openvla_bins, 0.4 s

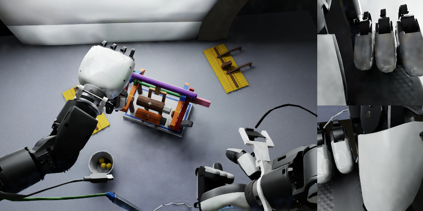R 138 117 558, 13 -27 96, 65 -71 -28, 20, tips 22 97 80, 27 54 85, 23 74 8, 40 72 -2, 58 70 -13. L -76 -48 607, 55 11 83, 19 -98 0, 20, tips 34 -96 69, 36 -54 75, 15 -76 6, 30 -74 -6, 46 -72 -18. Camera 744, 0 -40 -92

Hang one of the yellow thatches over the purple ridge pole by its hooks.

128 128 128 128 128 128 69 128 128 128 128 128 128 128 128 128 128 128 128 128 128 128 91 131 146 108 85 99 72 128 127 128 128 128 128 128 128 128 128 128 128 128 128 128
